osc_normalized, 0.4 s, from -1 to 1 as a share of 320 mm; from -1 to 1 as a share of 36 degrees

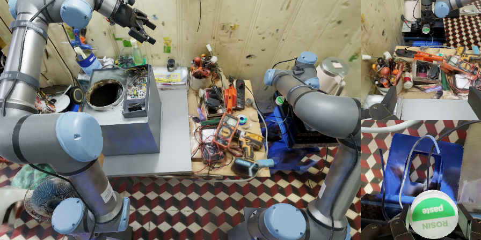R 654 -580 59, 0 0 -100, 98 21 0, 60. L 611 93 507, 7 -77 -64, -100 -8 0, 87. Camera -108 -33 999, 55 3 -84, 3 -100 -1

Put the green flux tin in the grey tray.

[0.042, -0.386, -0.034, 0.001, 0.010, -0.148, 0.55, 0.000, 0.000, 0.000, 0.000, 0.000, 0.000, -1.00]
